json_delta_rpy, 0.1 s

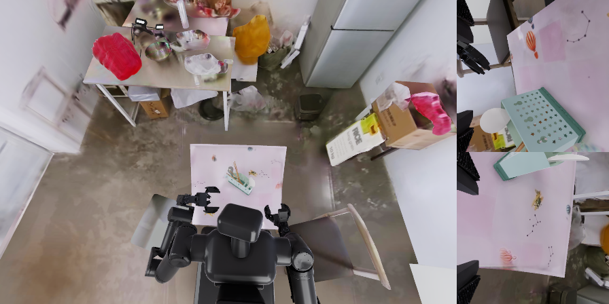R 264 -242 605, 81 9 -59, 14 -99 4, 82. L 257 109 697, 11 -82 -56, 98 -2 22, 82. Camera 30 36 1889, 43 3 -90, 4 -100 -1

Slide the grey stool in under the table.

{"left": {"position": {"x": -7.1, "y": 10.8, "z": -4.1}, "rotation": {"roll": 1.1, "pitch": -0.3, "yaw": -2.4}}}
